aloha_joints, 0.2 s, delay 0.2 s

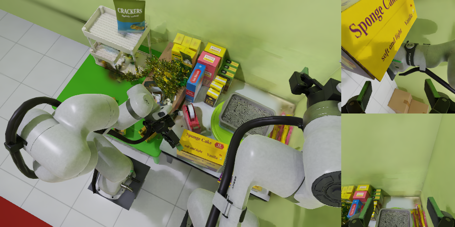R joints 0 -61 -4 -130 0 134 -2, 370 -290 741, 91 0 -42, 0 -100 0, 91. L joints -15 -24 4 -171 -62 108 57, 183 2 194, -36 -81 -47, -19 -43 88, 91. Camera -68 -78 1239, 35 17 -92, 43 -90 0
[-0.262, -0.426, 0.073, -2.984, -1.091, 1.882, 0.998, 1.00, 0.008, -1.071, -0.076, -2.267, -0.004, 2.335, -0.030, 1.00]

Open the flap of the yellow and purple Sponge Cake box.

[-0.287, -0.424, 0.051, -2.974, -1.127, 1.897, 0.983, 1.00, 0.008, -1.071, -0.076, -2.267, -0.004, 2.335, -0.030, 1.00]
